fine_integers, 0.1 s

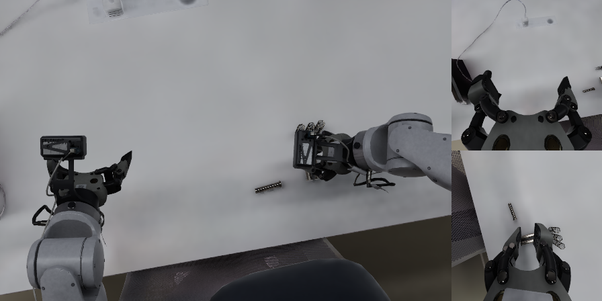R 407 -156 93, 18 66 -73, 97 -26 0, 25. L 456 236 228, 80 -13 -58, -15 -99 2, 121. Camera 185 42 1272, 22 -4 -97, -18 -98 0
40704,-15551,9263,-20362,-15629,-8071,2491,45631,23572,22784,27106,-1848,13937,12060

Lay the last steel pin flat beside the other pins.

39484,-12925,9127,-20451,-16486,-7193,2480,45631,23572,22784,27106,-1848,13937,12060
